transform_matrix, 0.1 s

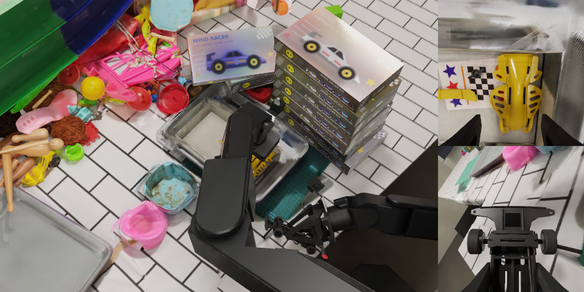R 320 63 75, 51 79 -34, 47 -58 -67, 36. L 524 -28 78, 5 -17 -98, -99 -16 -2, 50. Camera 122 459 1151, 38 -34 -86, -67 -74 0
right matrix: 0.725 0.466 0.507 0.320 -0.180 -0.583 0.792 0.063 0.665 -0.666 -0.339 0.075; gripper: 0.036
left matrix: 0.152 -0.987 0.046 0.524 -0.973 -0.158 -0.170 -0.028 0.175 -0.019 -0.984 0.078; gripper: 0.050

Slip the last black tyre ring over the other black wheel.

right matrix: 0.689 0.570 0.449 0.327 -0.021 -0.603 0.798 0.073 0.725 -0.559 -0.403 0.083; gripper: 0.000
left matrix: 0.149 -0.988 0.033 0.519 -0.973 -0.152 -0.172 -0.031 0.175 -0.007 -0.985 0.073; gripper: 0.051
